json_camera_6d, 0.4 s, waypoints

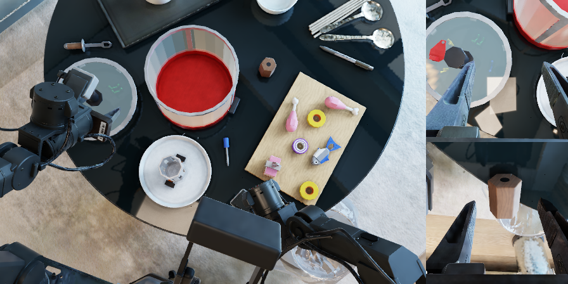R 126 194 874, 0 16 99, 68 -73 12, 58. L -224 -76 781, 27 -45 85, 91 42 -7, 64. Camera 960, 0 -16 -99
{"right": {"position": [0.126, 0.194, 0.874], "rotation": [-0.735, -0.669, 0.106, 0.678, -0.726, 0.118], "gripper": 0.058}, "left": {"position": [-0.224, -0.076, 0.781], "rotation": [0.323, -0.787, -0.526, 0.906, 0.418, -0.070], "gripper": 0.064}}

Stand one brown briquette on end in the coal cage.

{"right": {"position": [0.128, 0.207, 0.918], "rotation": [-0.738, -0.668, 0.099, 0.675, -0.728, 0.123], "gripper": 0.058}, "left": {"position": [-0.224, -0.076, 0.781], "rotation": [0.323, -0.787, -0.525, 0.905, 0.419, -0.072], "gripper": 0.065}}
